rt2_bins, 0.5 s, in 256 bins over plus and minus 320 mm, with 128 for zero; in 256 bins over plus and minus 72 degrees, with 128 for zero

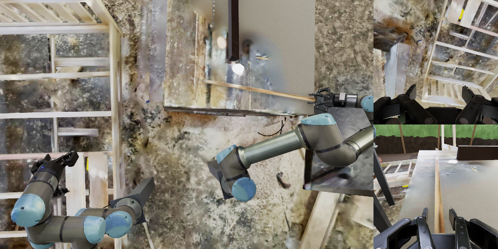R 338 -849 20, 36 79 -49, 91 -41 1, 44. L 372 374 441, 52 1 -86, -2 100 1, 88. Camera 293 -75 1390, 6 -4 -100, -26 -97 2

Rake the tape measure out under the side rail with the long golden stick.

0 128 128 128 128 129 128 255 128 128 128 128 128 128 0
